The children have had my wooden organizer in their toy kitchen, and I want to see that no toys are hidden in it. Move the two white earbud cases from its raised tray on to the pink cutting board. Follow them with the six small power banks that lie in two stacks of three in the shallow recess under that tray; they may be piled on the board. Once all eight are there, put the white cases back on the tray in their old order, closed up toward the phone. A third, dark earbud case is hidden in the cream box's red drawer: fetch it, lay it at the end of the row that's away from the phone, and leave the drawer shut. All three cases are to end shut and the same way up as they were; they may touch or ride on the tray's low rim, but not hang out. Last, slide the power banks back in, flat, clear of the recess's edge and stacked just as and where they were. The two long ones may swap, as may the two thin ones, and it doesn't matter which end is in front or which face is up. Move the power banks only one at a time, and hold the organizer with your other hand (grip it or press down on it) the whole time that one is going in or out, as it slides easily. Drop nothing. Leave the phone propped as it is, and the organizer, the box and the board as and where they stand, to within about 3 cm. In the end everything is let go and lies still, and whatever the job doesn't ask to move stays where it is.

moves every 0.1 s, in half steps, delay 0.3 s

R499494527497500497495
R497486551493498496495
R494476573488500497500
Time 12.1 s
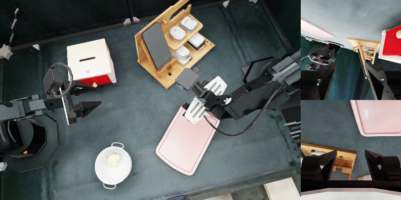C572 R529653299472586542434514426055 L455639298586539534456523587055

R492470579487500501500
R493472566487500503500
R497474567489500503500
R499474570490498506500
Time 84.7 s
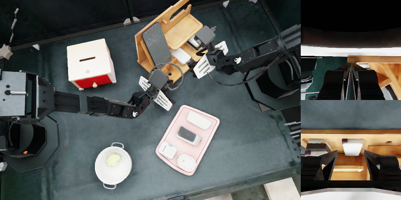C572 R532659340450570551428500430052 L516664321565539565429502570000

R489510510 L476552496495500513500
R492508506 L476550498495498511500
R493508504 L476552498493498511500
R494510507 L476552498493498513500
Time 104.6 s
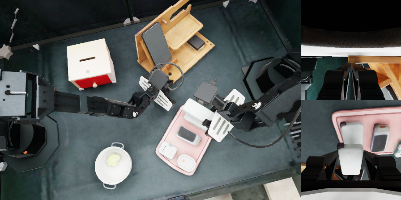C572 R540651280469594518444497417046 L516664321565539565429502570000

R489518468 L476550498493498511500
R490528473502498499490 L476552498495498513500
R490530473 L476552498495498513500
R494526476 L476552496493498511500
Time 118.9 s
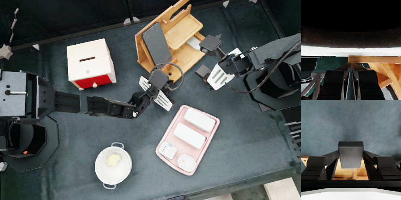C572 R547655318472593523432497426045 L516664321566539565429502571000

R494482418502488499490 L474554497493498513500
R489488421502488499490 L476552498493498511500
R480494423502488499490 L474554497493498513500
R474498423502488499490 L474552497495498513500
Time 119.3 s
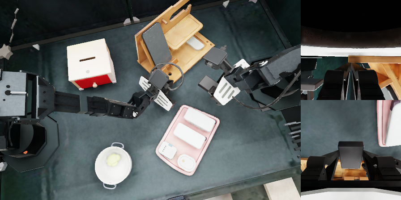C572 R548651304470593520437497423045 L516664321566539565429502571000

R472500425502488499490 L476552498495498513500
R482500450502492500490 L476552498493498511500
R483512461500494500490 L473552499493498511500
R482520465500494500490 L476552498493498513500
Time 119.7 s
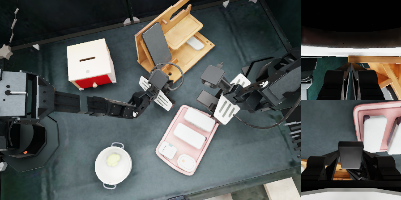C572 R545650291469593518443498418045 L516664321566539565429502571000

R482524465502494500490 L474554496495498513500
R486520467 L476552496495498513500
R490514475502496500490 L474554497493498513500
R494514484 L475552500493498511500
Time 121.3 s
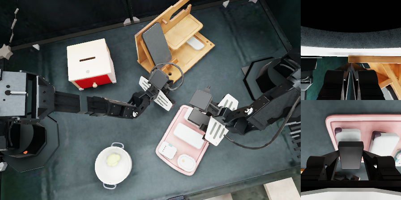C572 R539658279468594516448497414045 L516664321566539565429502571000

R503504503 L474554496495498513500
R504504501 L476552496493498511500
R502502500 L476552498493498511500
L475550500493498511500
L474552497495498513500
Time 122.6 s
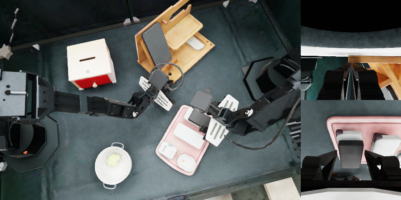C572 R540659279469593517449498414054 L516664321566539565429502571000

R495466497498500501500 L474552497495498513500
R491432494497500505500 L473552499493498511500
R502428517497504505500 L473552499493498511500
R518442542497508503500 L476550498495498513500
R522464551498508500500 L476552498495498513500
R523486564500510498500 L476552498495498513500
R525502572500512500500 L476552498493498511500
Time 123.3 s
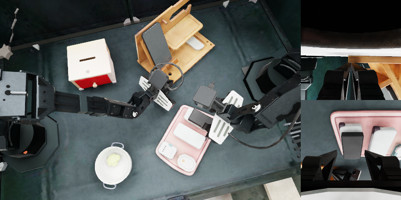C572 R541651281468593517448497415054 L516664321566539565429502571000

R526508575500514500500 L476550498493498511500
R517508579500512502500 L476550498493498511500
R510508583500510502500 L476552498493498513500
R506510582500510500500 L476552496495498513500
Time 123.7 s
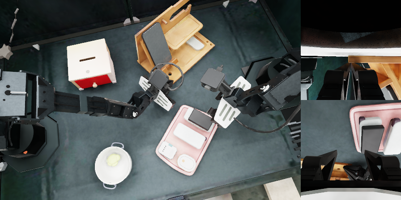C572 R545649292470593519442498419054 L516664321566539565429502571000

R498508582500510500500 L476554498493498513500
R491508582500508500500 L476552498493498511500
R487506581500508500500 L476552498493498511500
R482504580500508502500 L476552498493498513500
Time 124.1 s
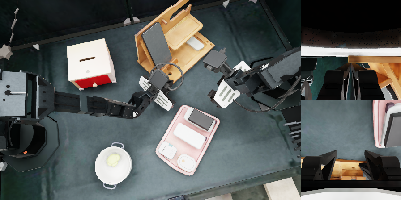C572 R548650305471593521437498423054 L516664321566539565429502571000

R476502578499506504500 L476552496495498513500
R472500577499506504500 L476552496493498513500
R480504579500508502500 L474554497493498513500
R485506583500508502500 L475552500495498511500
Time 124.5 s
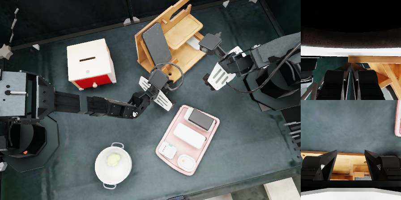C572 R545651319471593523434498425054 L516664321566539565429502571000

R486506581500506502500 L474554497493498513500
R497510578500506502500 L476550498495498511500
R506514567 L476552498493498511500
R510514556500504500500 L476552498493498511500
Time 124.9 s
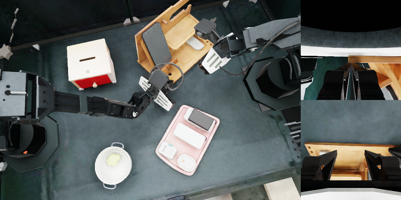C572 R543653333472593524431498427054 L516664321566539565429502571000

R513518547 L476550498495498511500
R511516536 L476550498495500513500
R509512529 L476550498495500513500
R508510525498502500500 L476552498495498513500
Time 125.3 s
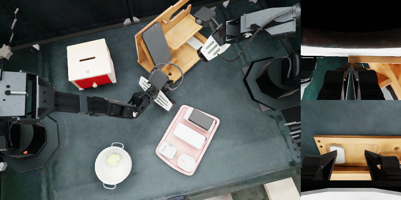C572 R544654344472593525430498429054 L516664321566539565429502570000

R507508522 L476552498495498513500
R505508520 L476552498493498511500
R504506517 L476554498493498513500
R504506516 L475550500493498511500
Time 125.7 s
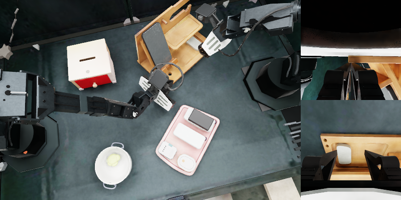C572 R546656349473593525429498429054 L516664321566539565429502571000

R502506515 L476552498493498511500
R502506515 L476552498495498513500
R502506509 L476552498495498513500
R500504506 L476552498493498513500
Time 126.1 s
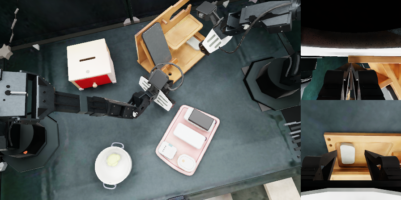C572 R547657352473593525429498430054 L516664321566539565429502571000

L473552499493498511500
R499502504 L476552498493498511500
R499502504 L476552498493498513500
R499502504 L476552498495498513500
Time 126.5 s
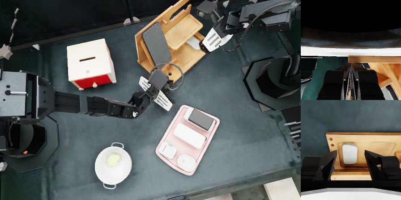C572 R547657353473593525429498430054 L516664321566539565429502571000

L476552498493498513500
L476550498493498511500
L476552498493498513500
L476552498495498513500
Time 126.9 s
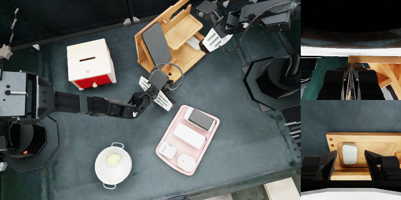C572 R547657353473593525429498430054 L516664321566539565429502571000

R483504516502502500500 L476552496493498513500
R468508529 L476552498493498511500
R465506530503502505500 L475552500493498511500
R475512525501502502500 L476552498493498513500
R483518518 L476552498495498513500
R486520515 L476552496495498513500
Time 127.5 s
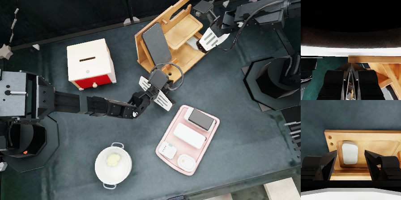C572 R545659356474593525428499430054 L516664321566539565429502571000

R488516514 L476552498493498513500
R489508510 L475552500493498511500
R490504508 L473552499493498511500
R490504508 L476552498493498513500
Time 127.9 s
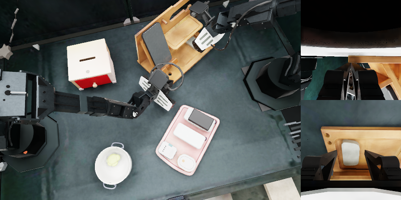C572 R543663358474593525428499430054 L516664321566539565429502571000

R489504510 L476552496495498513500
R489506510 L476554496495498513500
R487504511 L474552497493498513500
R487502509 L475550500493498511500
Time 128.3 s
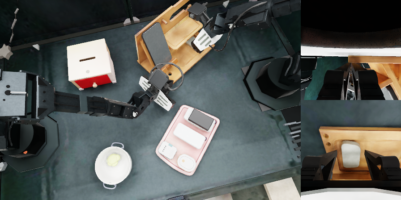C572 R542665359474593525429499430054 L516664321566539565429502571000

R490498506 L474552497493498511500
R493494504 L474554497495498513500
R493494504 L476552498495498513500
R495494503 L476552498493498513500
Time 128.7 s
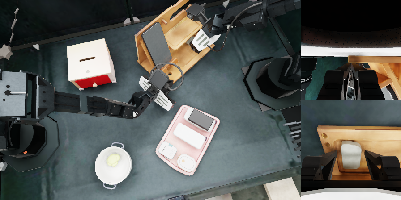C572 R541667360474593525429499430054 L516664321566539565429502571000

R493494504 L473552499493498513500
R495494503 L476552498493498511500
R498496501 L476554496493498513500
L476552496495498513500
L476550498495498511500
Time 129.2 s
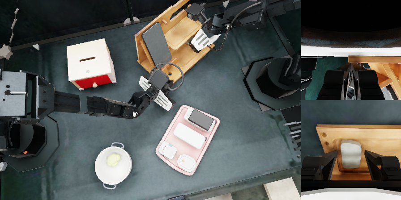C572 R541667361474593525428499430054 L516664321566539565429502571000

L476552498493498511500
L475552500493498511500
L476550498495498511500
L476552496495498513500
L474552497495498513500
L473550499495498511500
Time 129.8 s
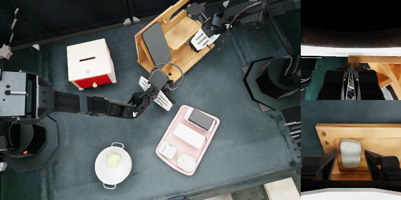C572 R540667361473593526428499430054 L516664321566539565429502571000

L475550500493498511500
R500500500500500498473 L475552500493498513500
R500500500500500498473 L476552498493498513500
R500500500499500498485 L476552498493498513500
R498500500498500500490 L476552496493498511500
R498500500500500500490 L476554496493498513500
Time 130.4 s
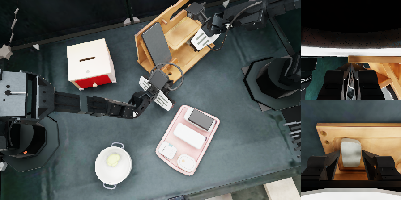C572 R541666361474593526428499431041 L516664321566539565429502571000

R500502500500498500490 L476552498495498513500
L476552498493498511500
L474552497493498511500
L476552498495498511500
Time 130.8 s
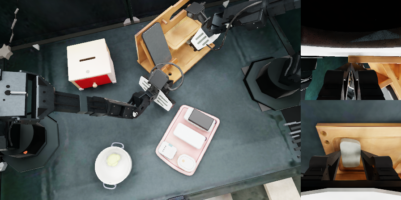C572 R541666361474593526428499431038 L516664321566539565429502571000

L476552498495498513500
R500490500 L476550498495498513500
R500480500 L475550500493498511500
R513474491 L475552500493498511500
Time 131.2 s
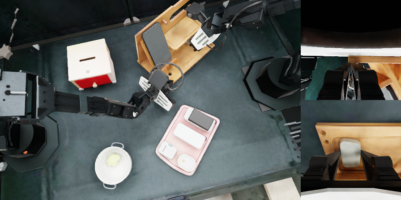C572 R540666361474593525428499430038 L516664321566539565429502571000

R526472480500502500490 L476552498493498513500
R538480458 L476552498495498513500
R547494438 L476552498493498513500
R535500445 L474554497493498513500
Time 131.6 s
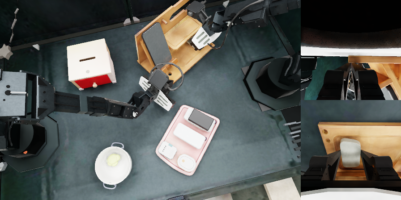C572 R542664360474593525428499430038 L516664321566539565429502571000

R515500440 L476552498493498513500
R504502429 L476554498493498513500
R497502421 L476552498493498511500
R496498420 L476554498493498513500
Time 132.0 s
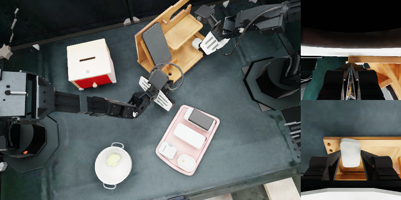C572 R547662352474593525427498431038 L516664321566539565429502571000

R492492419502494500490 L476552498495498513500
R491490421502494500490 L476552498495498513500
R499482423502492500490 L476552498495498511500
R505474425502492500490 L475552500493498511500
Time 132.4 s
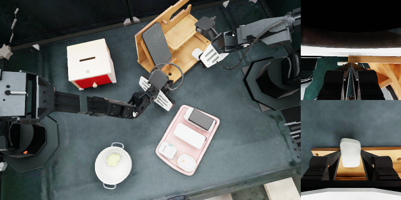C572 R546661339474593525427498432038 L516664321566539565429502571000

R507468425501492502490 L475550500493498511500
R507468423502490500490 L476552498493498513500
R509470424500490500490 L476552498495498513500
R507470425500492500490 L476552498493498513500
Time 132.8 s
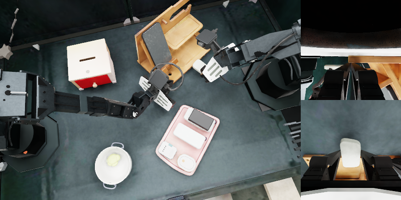C572 R546659325473593524430498429038 L516664321566539565429502571000

R503472424500494500490 L476552498493498513500
R497476421502492499490 L476552498493498513500
R495480422502492499490 L476554498493498513500
R489484423502492499490 L476554498493498513500
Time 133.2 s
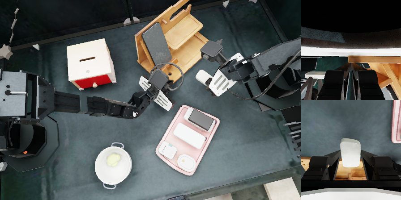C572 R547654312472593522434498425039 L516664321566539565429502571000

R482486423502492499490 L474554497495498513500
R478488424500490500490 L474552497495498513500
R472492425500490500490 L476552498495498511500
R465492425500492500490 L475552500493498511500
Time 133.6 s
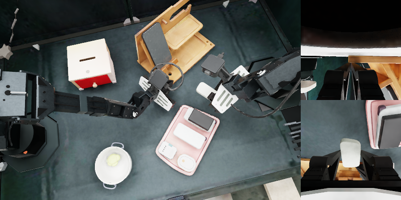C572 R546650299471593521437498422039 L516664321566539565429502571000

R465494427502492500490 L475550500493498511500
R465494427502492500490 L476550498495498513500
R465494425502492500490 L476552498495498513500
R464494429502492500490 L476552498493498513500
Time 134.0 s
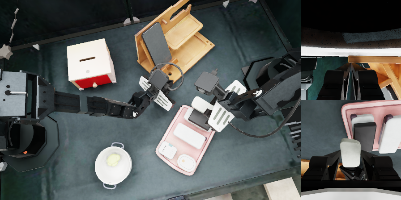C572 R540649286470594519442498419039 L516664321566539565429502571000

R470506439 L474554497493498513500
R475514450500496500490 L476552498493498511500
R481518460 L476552498493498511500
R485514469500496502490 L476552498493498513500
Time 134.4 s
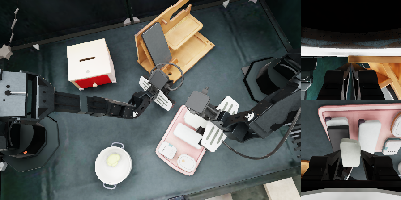C572 R534649274469594518446498416039 L516664321566539565429502571000

R488508476 L476552498493498513500
R494508484 L474554497493498513500
R496510491 L476554498495498513500
R498510493 L476552498495498511500
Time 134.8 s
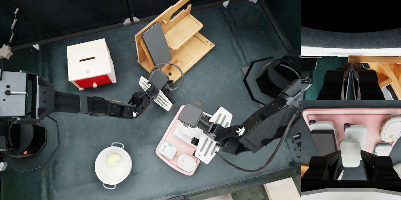C572 R531652268470594517448499415039 L516664321566539565429502571000

R500510494 L474554497493498513500
R501510494 L475550500493498511500
R501512496 L476552498493498513500
R502512499 L476552498495498513500
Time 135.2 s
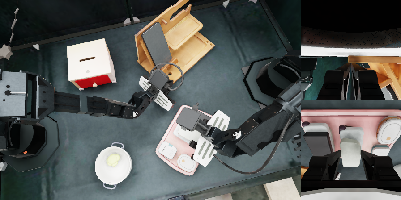C572 R530654266469594517448498415039 L516664321566539565429502571000

R502508500 L474554497493498513500
R504502501 L476552498493498511500
R505502503 L476552498493498511500
R506500501 L476552498493498513500
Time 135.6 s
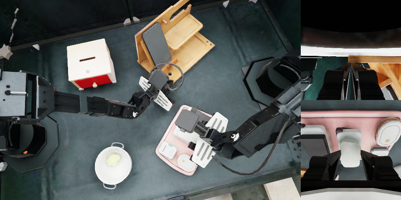C572 R529656265469594516448498415039 L516664320566539565429502571000

R506500501 L476550498495498513500
R506500501 L476552498493498513500
L476554498493498513500
L476554498493498511500
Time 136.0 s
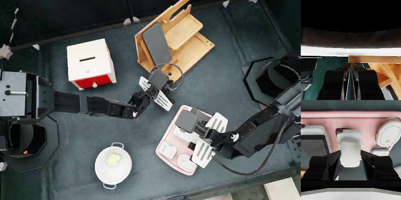C572 R529656265469594517448498414039 L516664320566539565429502571000

L474554497493498513500
L474554497493498513500
R502500500500502498517 L467524492495498511500
R500498500500502500517 L458498485493498511500
